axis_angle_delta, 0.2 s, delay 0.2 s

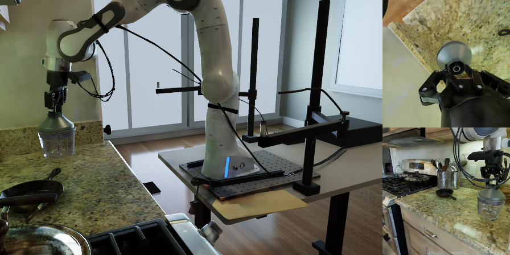R 552 -299 169, 15 -8 -99, 42 91 -1, 57. Camera 538 982 416, -38 -89 -25, -92 39 0

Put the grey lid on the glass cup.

position: 0.0 0.1 0.1; rotation: 0.26 -0.85 -0.45 0.1; gripper: 8.8
